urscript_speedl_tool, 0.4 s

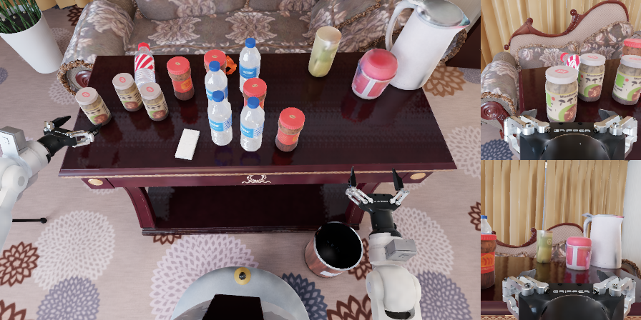R 346 682 367, 5 -2 100, 100 -4 -5, 103. L -454 697 534, 26 41 88, 96 -1 -28, 103. Camera 764, 0 87 50, 100 0 0

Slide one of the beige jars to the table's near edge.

speedl(in_tool([0.000, 0.000, 0.000, 0.00, 0.00, 0.00]), a=5) # right
rq_move(0) # right
speedl(in_tool([0.007, -0.009, 0.001, 0.01, 0.00, 0.02]), a=5) # left
rq_move(0) # left
